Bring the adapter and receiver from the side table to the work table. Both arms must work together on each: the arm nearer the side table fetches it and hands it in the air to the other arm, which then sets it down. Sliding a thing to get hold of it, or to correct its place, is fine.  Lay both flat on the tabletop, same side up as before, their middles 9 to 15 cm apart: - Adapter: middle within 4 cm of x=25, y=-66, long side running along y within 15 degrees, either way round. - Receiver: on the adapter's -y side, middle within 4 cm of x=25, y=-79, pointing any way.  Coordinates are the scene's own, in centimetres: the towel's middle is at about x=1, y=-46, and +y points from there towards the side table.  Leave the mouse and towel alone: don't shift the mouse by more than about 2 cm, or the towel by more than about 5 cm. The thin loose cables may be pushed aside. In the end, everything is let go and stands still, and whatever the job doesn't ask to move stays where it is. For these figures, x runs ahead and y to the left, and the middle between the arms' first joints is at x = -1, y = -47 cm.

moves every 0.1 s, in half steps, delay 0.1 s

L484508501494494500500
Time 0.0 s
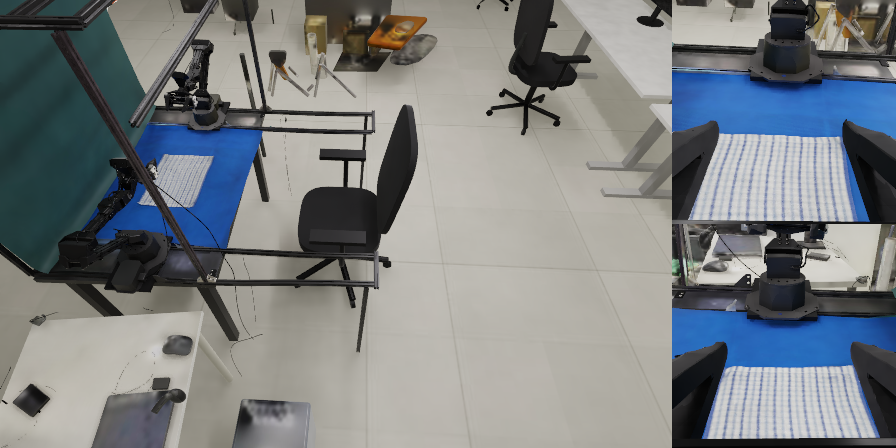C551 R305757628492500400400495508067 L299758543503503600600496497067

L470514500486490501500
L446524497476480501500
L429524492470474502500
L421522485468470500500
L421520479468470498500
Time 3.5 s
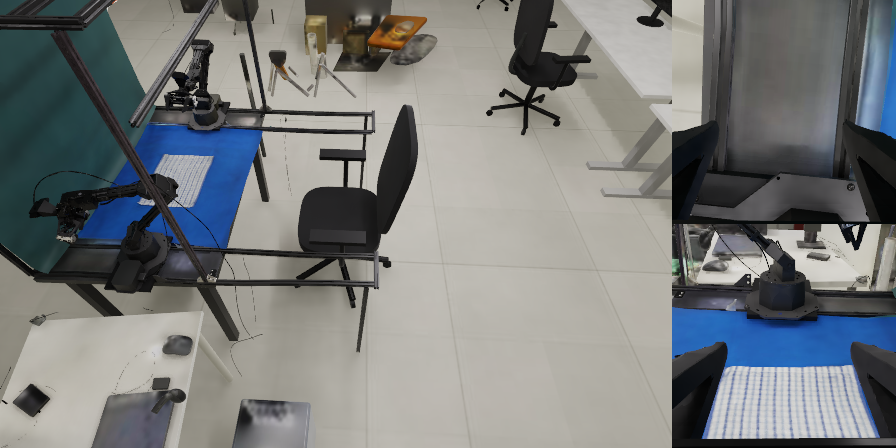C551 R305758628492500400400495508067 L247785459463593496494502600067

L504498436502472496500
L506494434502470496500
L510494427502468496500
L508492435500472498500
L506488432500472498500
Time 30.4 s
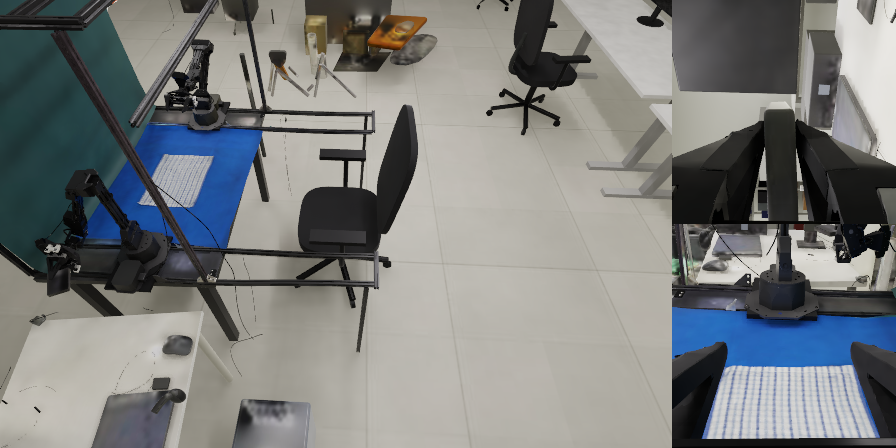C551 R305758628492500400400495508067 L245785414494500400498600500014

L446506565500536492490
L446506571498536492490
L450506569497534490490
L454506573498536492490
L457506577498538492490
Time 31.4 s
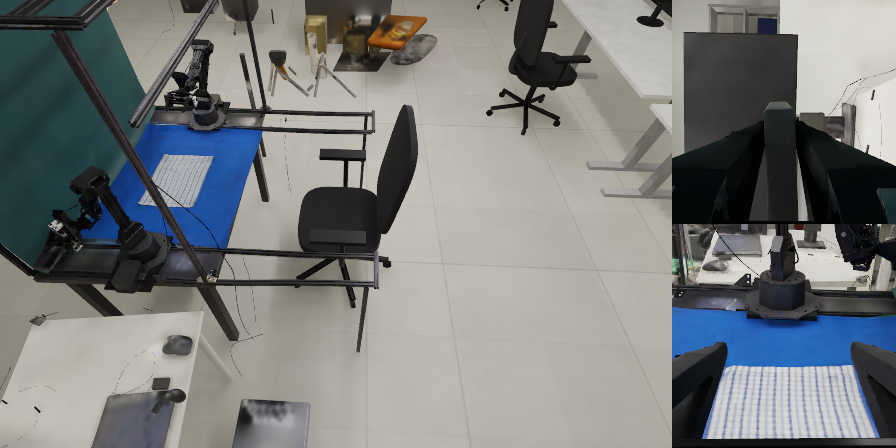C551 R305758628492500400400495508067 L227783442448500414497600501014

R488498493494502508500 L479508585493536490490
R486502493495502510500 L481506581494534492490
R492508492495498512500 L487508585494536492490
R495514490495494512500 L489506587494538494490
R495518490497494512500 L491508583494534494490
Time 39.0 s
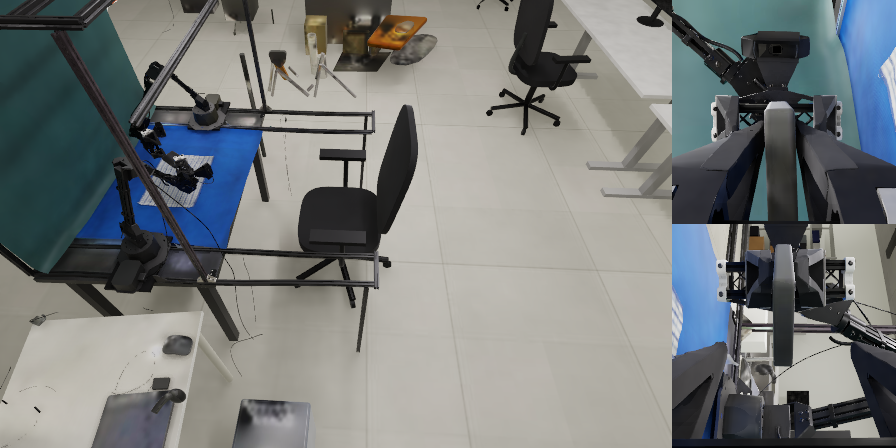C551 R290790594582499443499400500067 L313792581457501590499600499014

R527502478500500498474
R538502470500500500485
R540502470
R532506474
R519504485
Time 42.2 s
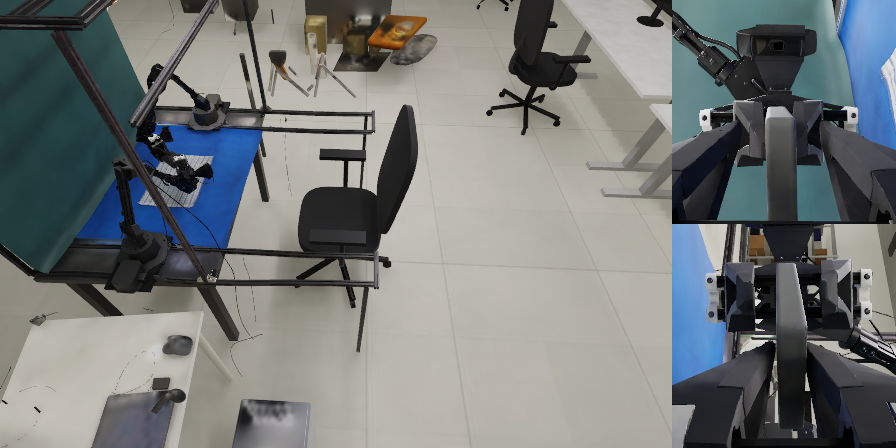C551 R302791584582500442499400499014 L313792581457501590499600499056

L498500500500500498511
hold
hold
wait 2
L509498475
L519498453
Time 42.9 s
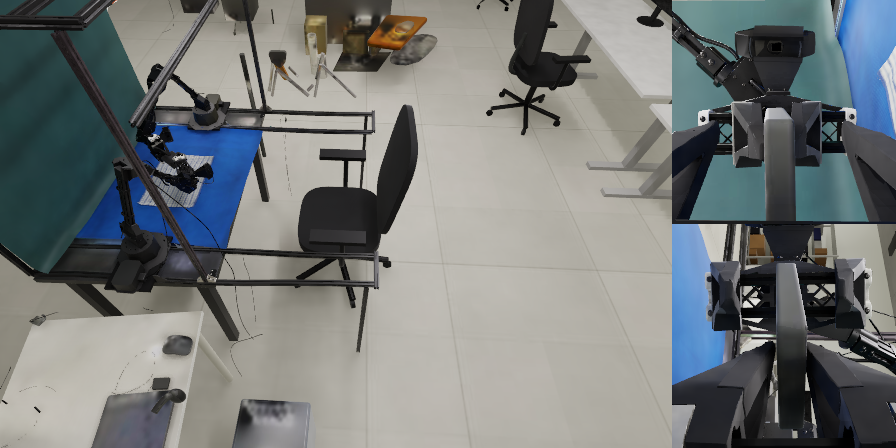C551 R302791584582500442499400499014 L313792581457501590500600499066

R487502513 L528494430492502498500
R473502522 L531494418486506495500
R462502528502504500490 L527492412482506495500
R465504522 L514500441486504497500
R460508534506512502490 L509502445482506497500
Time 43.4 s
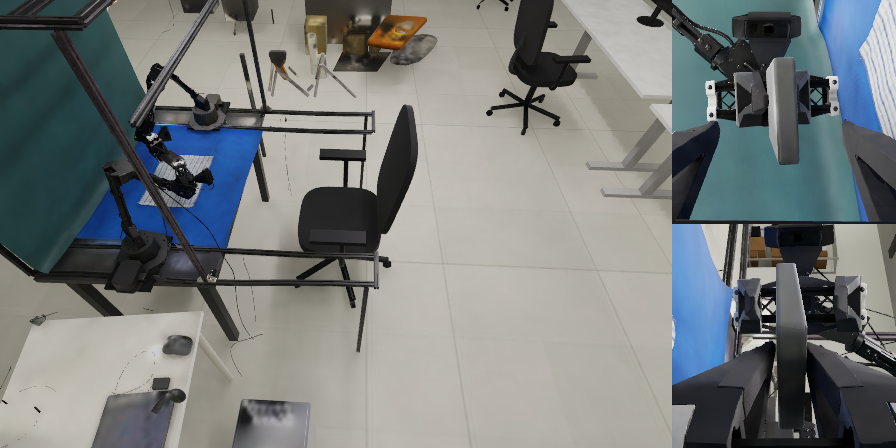C551 R299791587582500442499400499014 L318790567458508590503600492066

R451512549510520505490 L504502440474508496500
R445512553510524507490 L506498434472510494500
R437508558511528509490 L512500427469510492500
R440512562513532511490 L509502423465510490500
R453508551511526509490 L510504433471510492500
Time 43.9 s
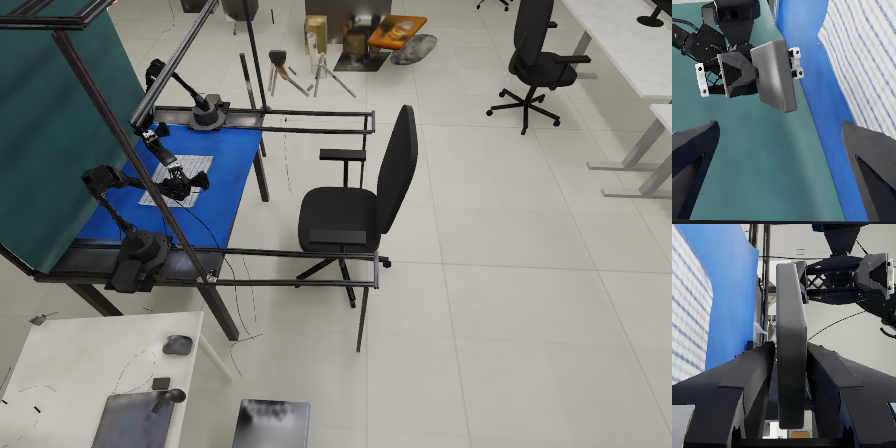C551 R288795595572507431501400490014 L319789554463527589508596474066

R451510553513528509490 L510504431471510492500
R449514557515530509490 L508506425467510492500
R455512551513526509490 L510506433469510492500
R451512553513528509490 L510508433469512492500
R451516557515530509490 L510508427466512494500
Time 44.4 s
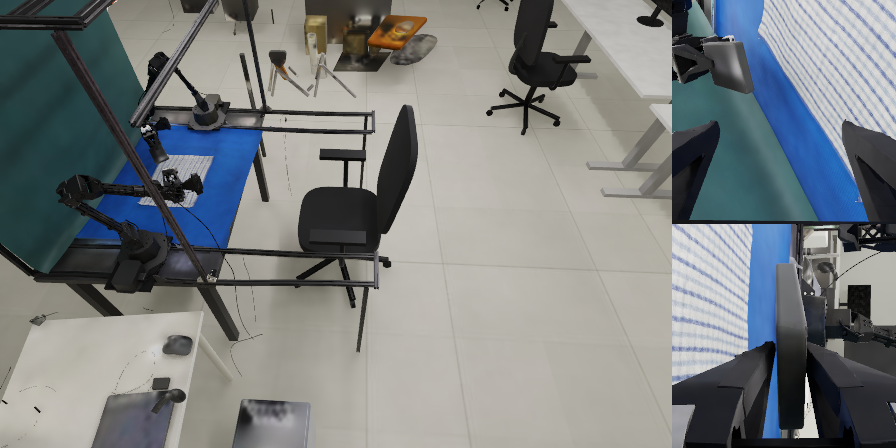C551 R276799606554520418503402479014 L321787538472550582514587452066

R457516553513526509490 L512506435472510494500
R453518555513526509490 L512504433470510494500
R449518559515528509490 L514502427467512492500
R457516553514526507490 L516498437471510492500
R453518555514528507490 L518498435471512492500
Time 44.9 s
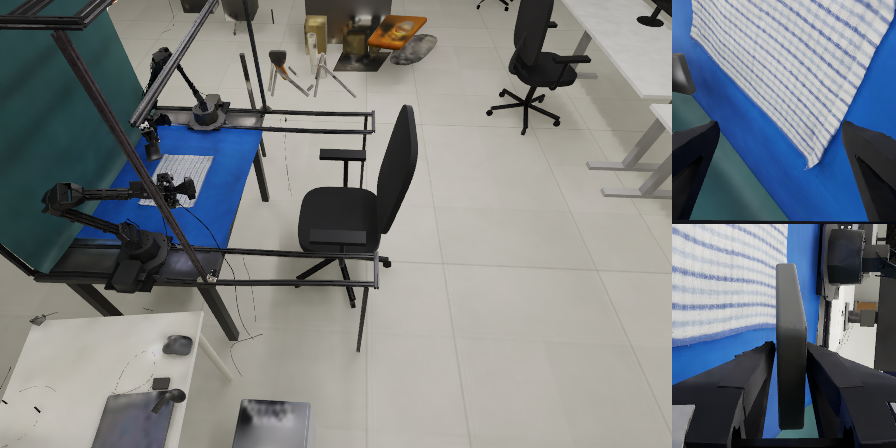C551 R264803617534531411504405468014 L321787523481569570517573433066

R453520559516530507490 L518496431469512492500
R459518553514526507490 L518496439474512494500
R453518557514528507490 L520496435472512494500
R453522559516530507490 L520496429468512494500
R459520553514526505490 L518494437472512494500
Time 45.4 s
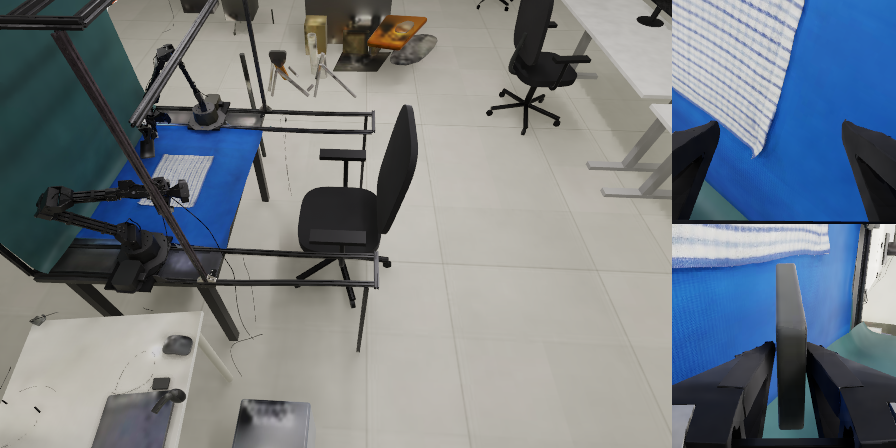C551 R255806626516541410502409459014 L323786510489582556518557420066

R461522550512524505490 L518492433471514492500
R461524548512524505490 L520492425467514492500
R470520542510518505490 L518494437472514494500
R478522531506512504490 L518494435472514494500
R485526523504506502490 L520492427469514492500
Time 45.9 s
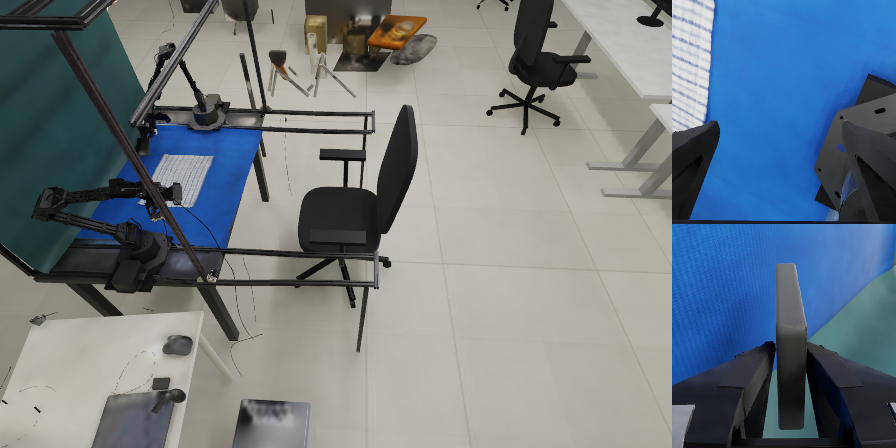C551 R245811635499549413499413451014 L324785494500593536516535408066

R493528518 L518494437474514494500
R493532516 L520494433474518494500
R493538514 L522492425471520492500
R493534512 L522492433476520493500
R494520508500502500540 L522492431476524495500
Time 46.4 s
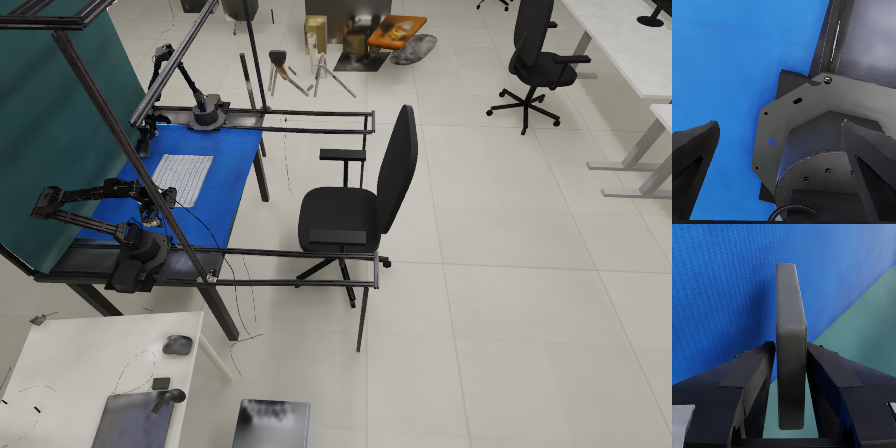C551 R243816638498550413498413450014 L326783479509598516508515401066

R498510506500502500540 L521494423476530495500
R500508504500502498540 L518494437482526497500
R502508504502500498525 L516494437486532499500
R502508506502500498512 L516494433488538499500
R503508522 L516496427492548500500
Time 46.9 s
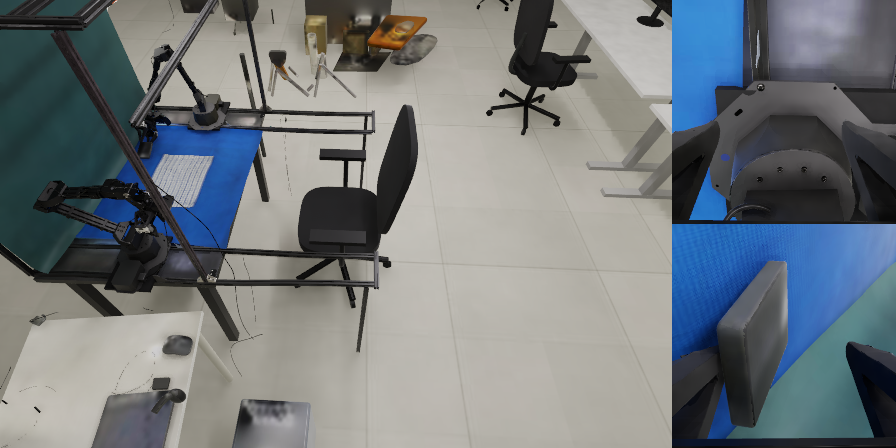C551 R242817638497549413498413451063 L328782467513599502492504400066

R502506540 L514498431496550500500
R505502554 L510500433498550500500
R510500560 L506500436498550500500
R521472547 L500500438500548500500
R528442532 L496500440500546502500
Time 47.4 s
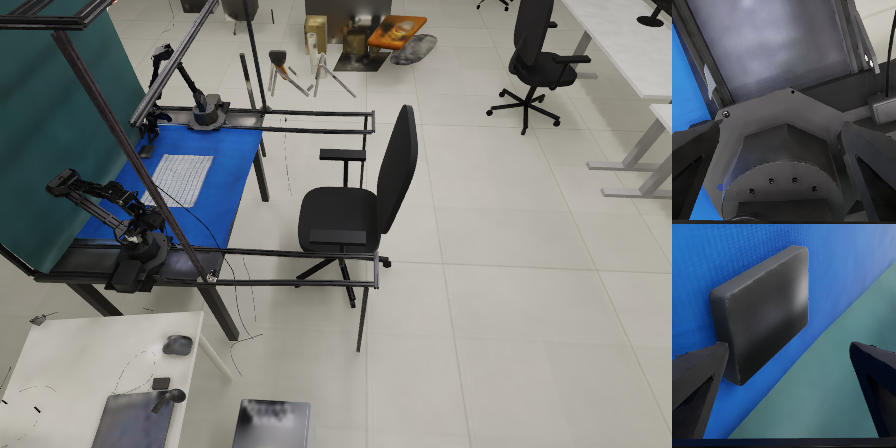C551 R242817646497550413496413451066 L328782454514599495459501409066

R525444517 L499500454500536502500
R525442513 L497500450500536502500
R527440512 L493502444500542500500
R521456511 L484502433500550500500
R516482507 L480502431500552500500
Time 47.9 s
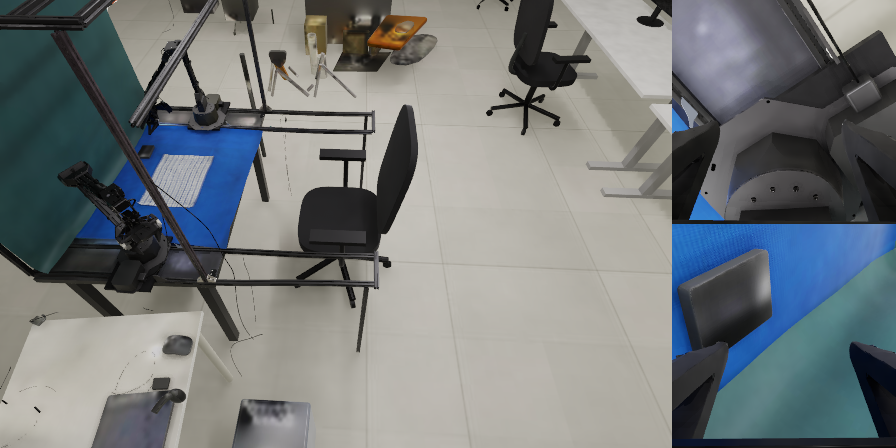C551 R245804650497550413497413451066 L325782445512599491435501424066

R512500503 L479500425498552500500
R508502502 L481500419494552502500
R508504502 L489502411492548502500
R508504502 L492502406490544503500
R506502502 L495504420492534502500
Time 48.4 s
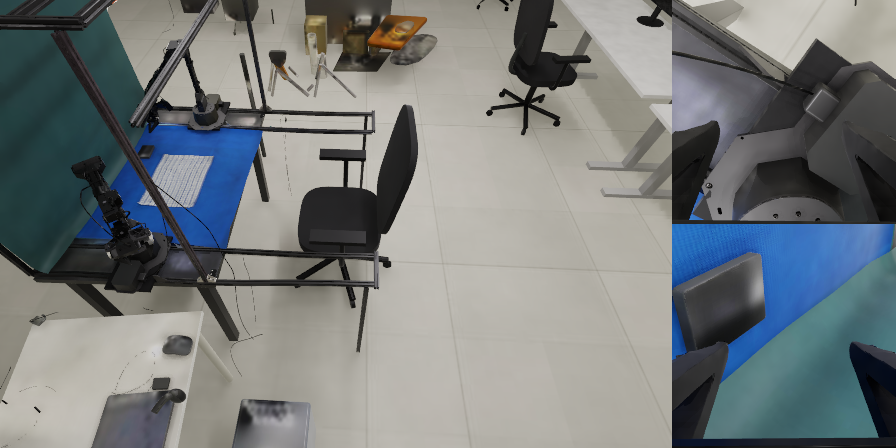C551 R247803650498550413497413450066 L320782428507598482412498453066

L499506418490530505500
L505506412488528505500
L508508401486528505500
L504506428490520503500
L508506427488518501500
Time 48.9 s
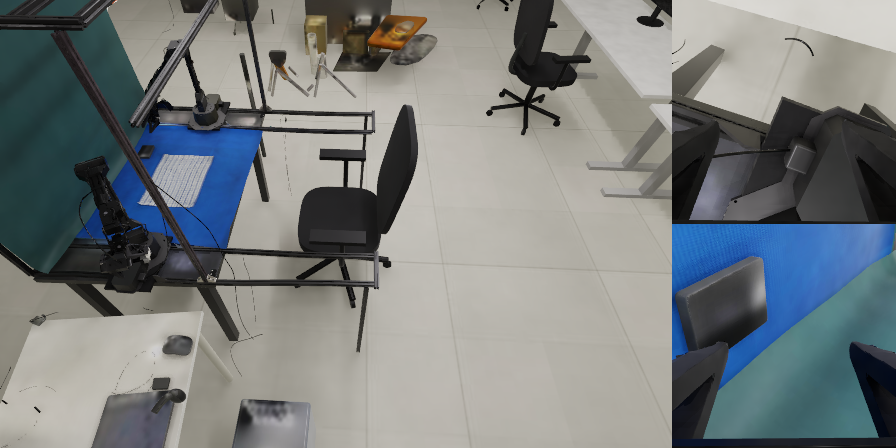C551 R247803651498550413497413450066 L321783413501597475405493469066

L513510419486518501500
L518514407484520503500
L514510427488514503500
L514512427488512501500
L517516421486514501500
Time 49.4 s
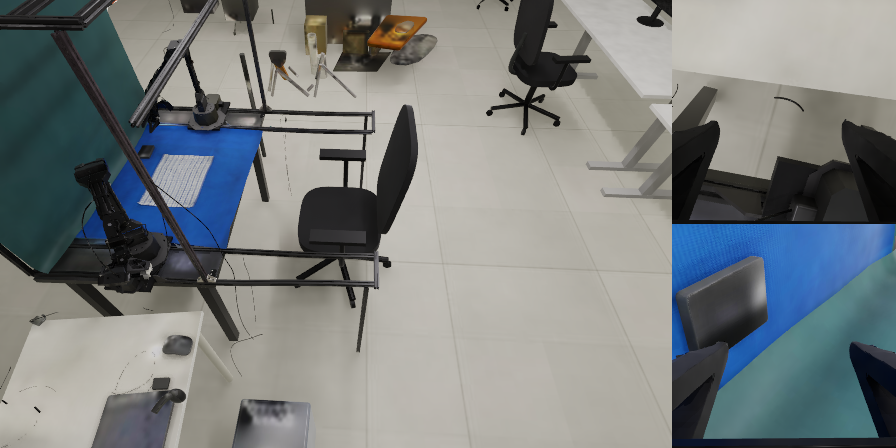C551 R247803651498550413497413450066 L323785401497595468403489478066

L521520409484516501500
L516514429486512501500
L516516429486510499500
L519522423486510497500
L525530414484512497500
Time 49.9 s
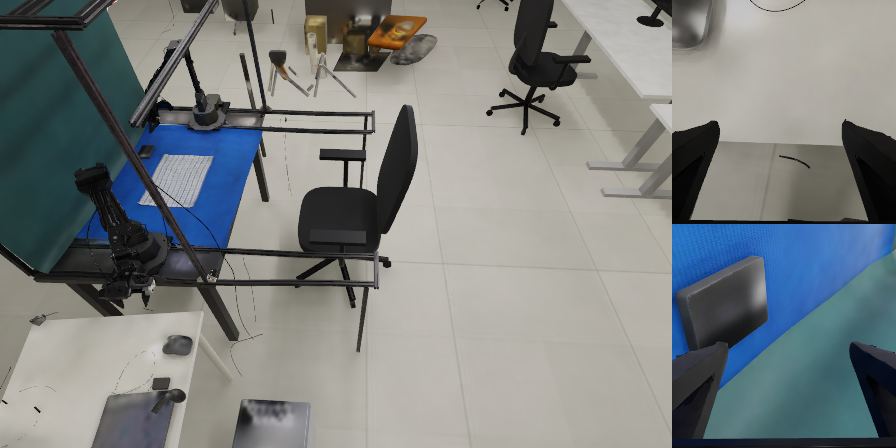C551 R247803651498550413497413450066 L328790386494591459402488487066

L518520433488510497500
L518524435488508497500
L524528426486508497500
L525536418486508495500
L518524437488506497500
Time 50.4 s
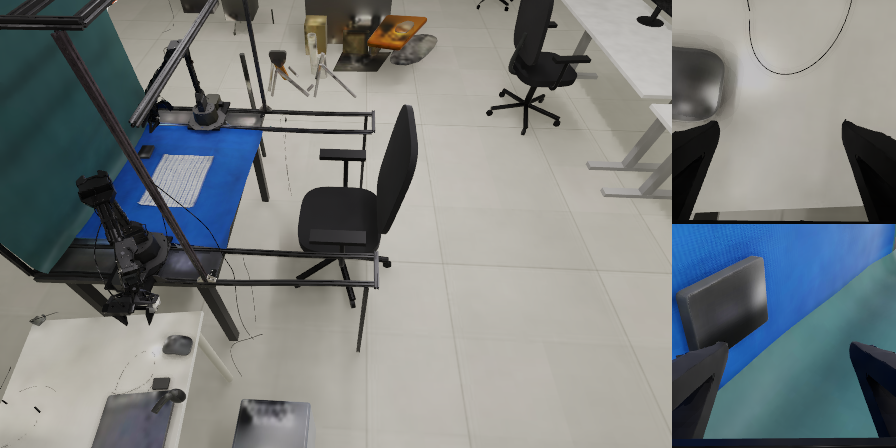C551 R247803651498550413497413450066 L333797372493588452401488492066

L520528439488504495500
L524536432488506493500
L530544426488504493500
L521530443490504495500
L521534447490504493500
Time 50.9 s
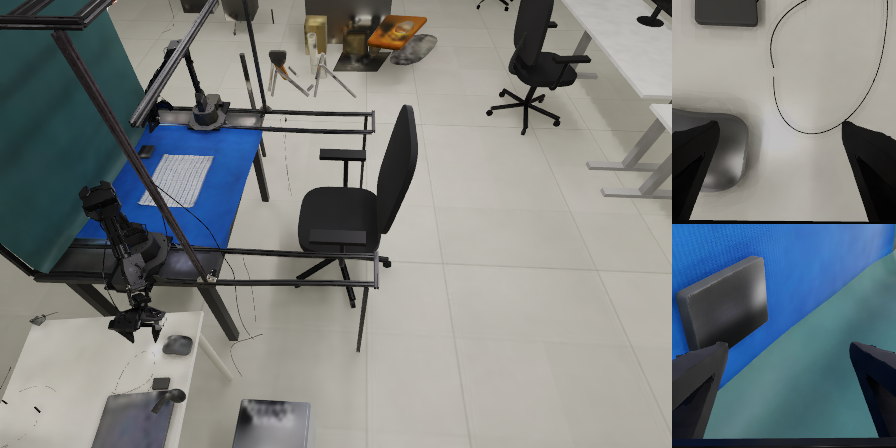C551 R247803651498550413497413450066 L338804362495585448401491495066

L523540445489504491500
L527542444489502491500
L519536449492502492500
L512520463494502494500
L508516469494502494500
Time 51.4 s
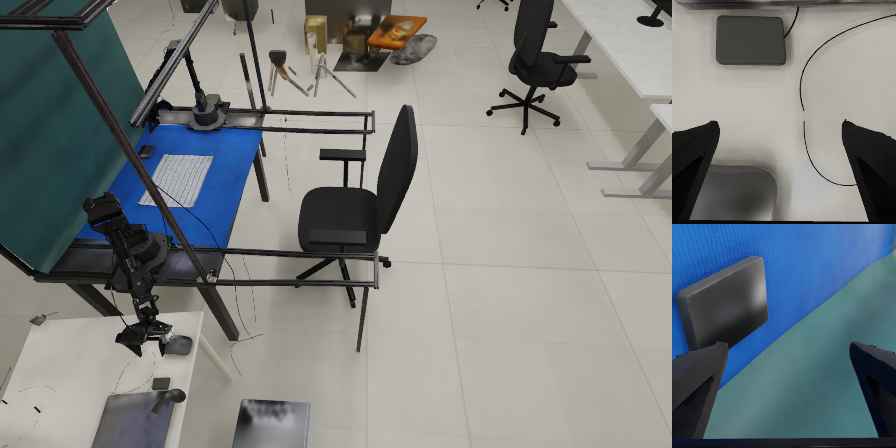C551 R247803651498550413497413450066 L343813354498583444400495495066

L510514471494502492500
L510516473496502494500
L507514476496502494500
L505512476496502494500
L505508478496502494500
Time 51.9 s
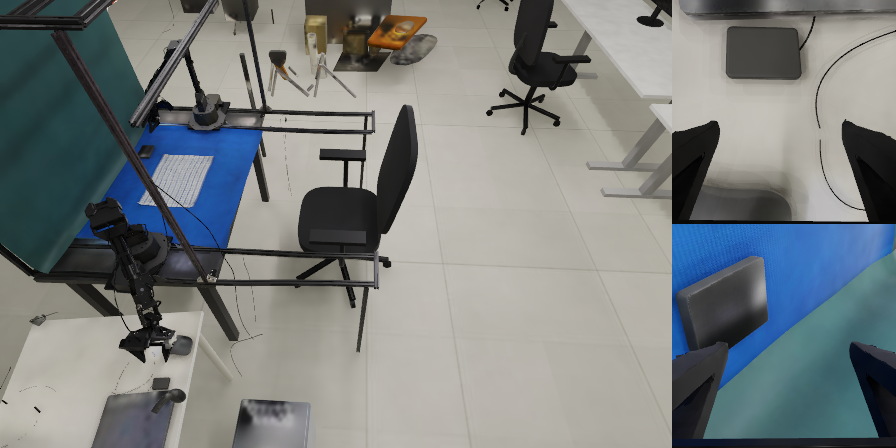C551 R247803651498550413497413450066 L345818351500582443400497495066

L505508478496502494500
L503506478496502494500
L503504480496504494500
L501502484496502496500
L499498486
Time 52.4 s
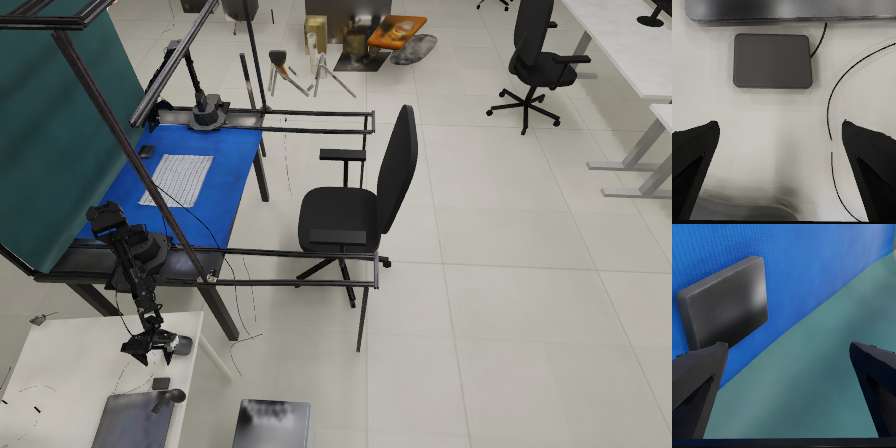C551 R247803651498550413497413450066 L347820349502582442400498495066

L499496486
L499496488
L497496488
L497494488
L497498490
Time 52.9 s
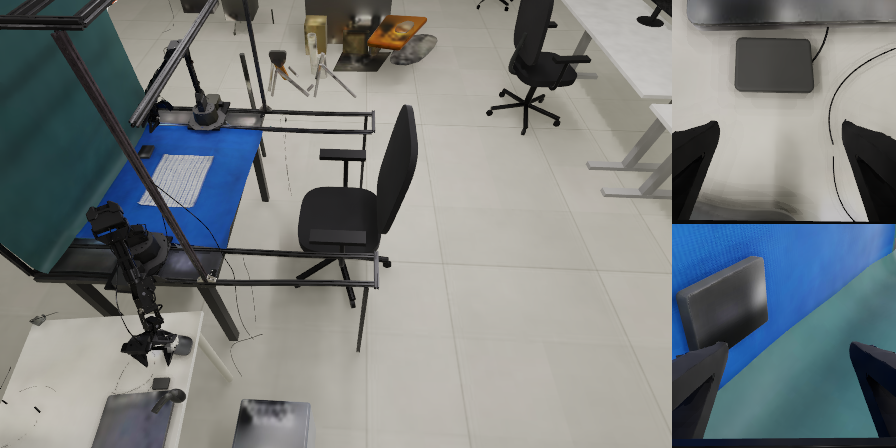C551 R247803651498550413497413450066 L347820349502581442400499494066

L498500494
hold
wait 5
L500502496
L502508492
L503510488
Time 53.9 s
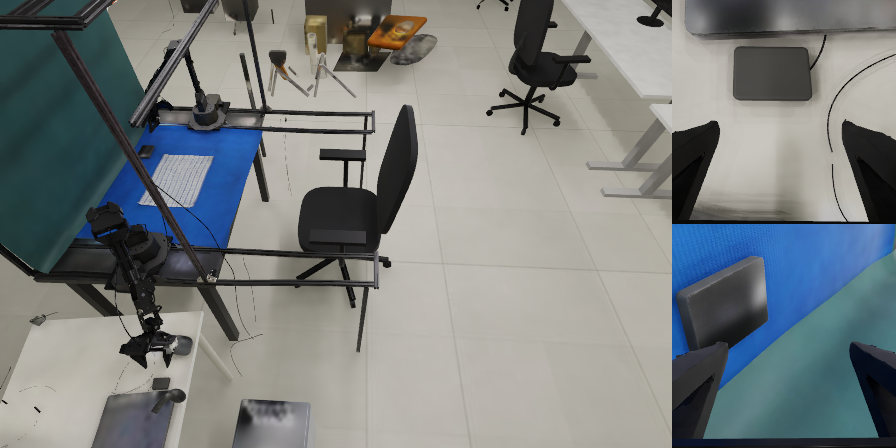C551 R247803651498550413497413450066 L347820347502581441400500495066

L501512486
L501510488500502500500
L503510488
L503510488
L499506490
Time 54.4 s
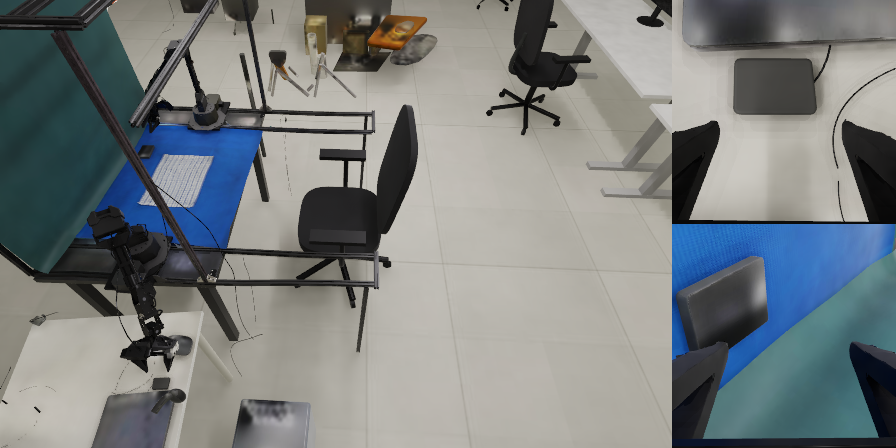C551 R247803651498550413497413450066 L347822345502581441400500496066

L502508492
L502510492
L503512490
L501512488
L501512488
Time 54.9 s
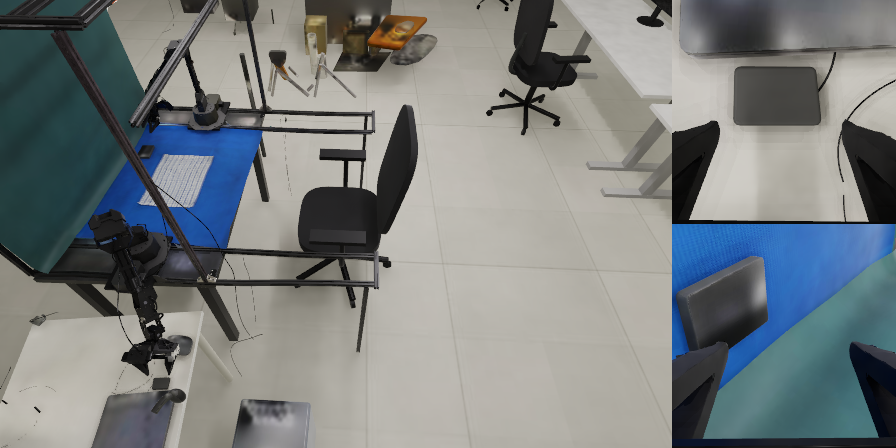C551 R247803651498550413497413450066 L348825343502581441400499496066

L501512488
L501510490
L504510492500502500500
L502510494
L502514496
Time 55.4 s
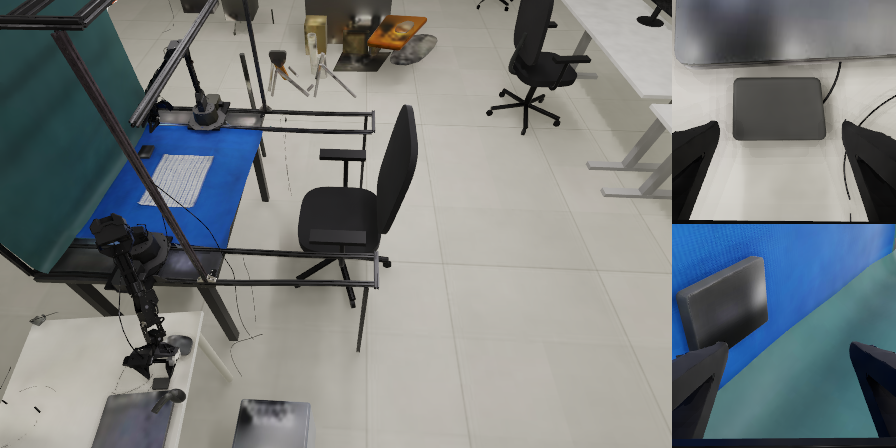C551 R247803651498550413497413450066 L348827341502581441400500497066

L502512496
L502512498
L502512498
L502516498
L502514498
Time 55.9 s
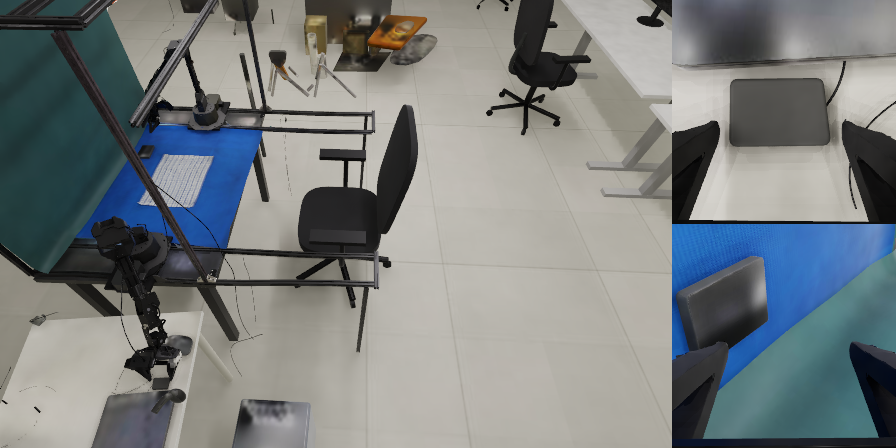C551 R247803651498550413497413450066 L348831340501581441400500497066

L502506498
hold
hold
hold
L500498500500500500494
L500498502500500500494
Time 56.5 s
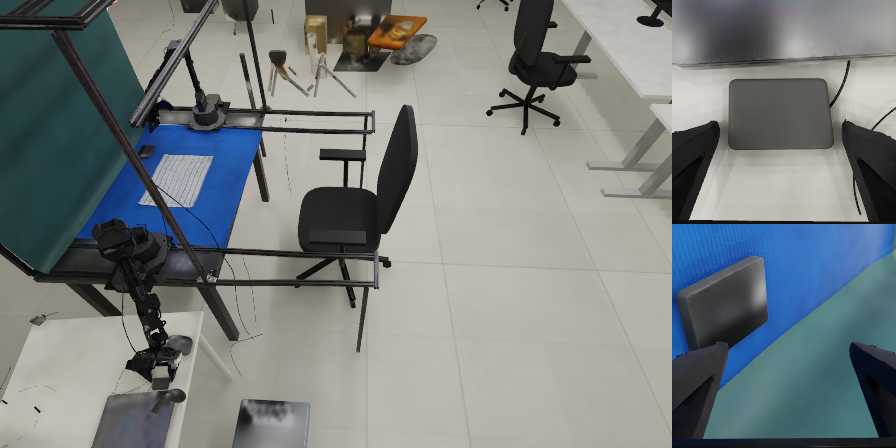C551 R247803651498550413497413450066 L348832340501581441400499497064

L500498500500500500488
L500498500500500500488
L500500500500500500488
L500498500500500500488
L500498500500500500494
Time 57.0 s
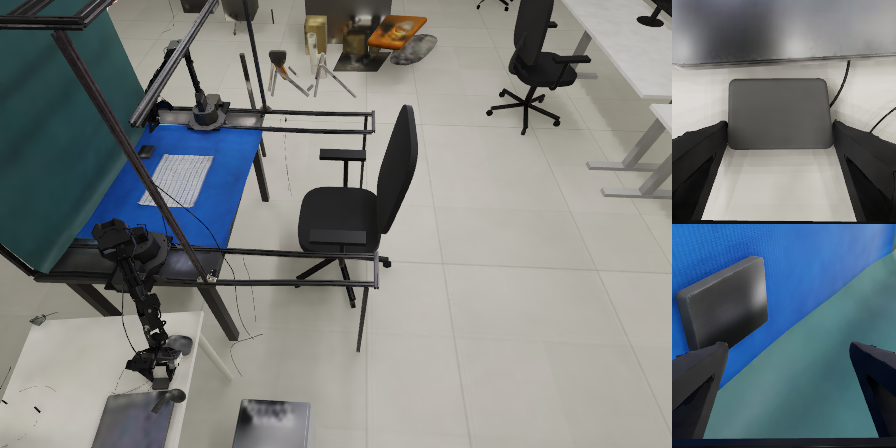C551 R247803651498550413497413450066 L348832340501581441400500497055

L500498500500500500494
L500468502500500500494
L498438500500500500504
L500408500
L502416496
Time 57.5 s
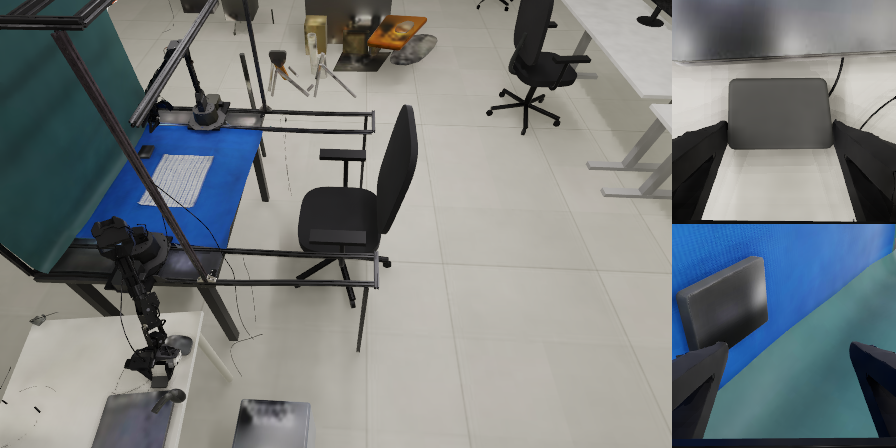C551 R247803651498550413497413450066 L348828341500582443400498497055

L489424509498498502500
L475424522502496508500
L466416530503496510500
L473440526502498506500
L468454534506496508500
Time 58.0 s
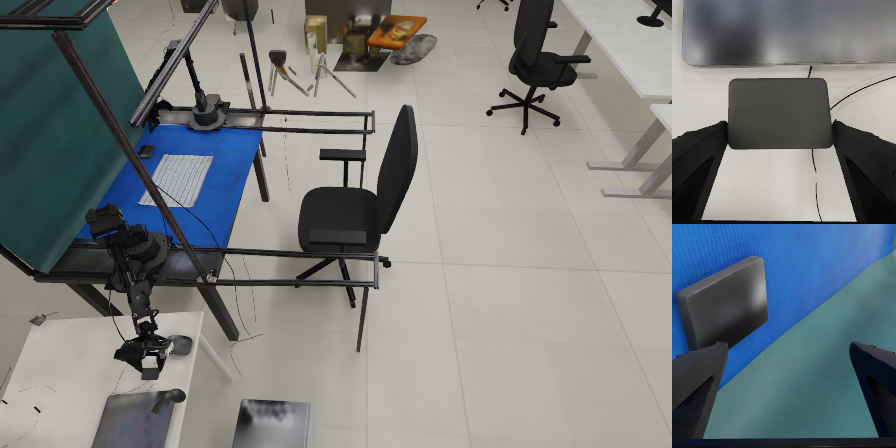C551 R247803651498550413497413450066 L345813343499582443400495495055

L463454548509494510500
L455448557511492511500
L465460544506494508500
L465466548508494508500
L463466558511492509500
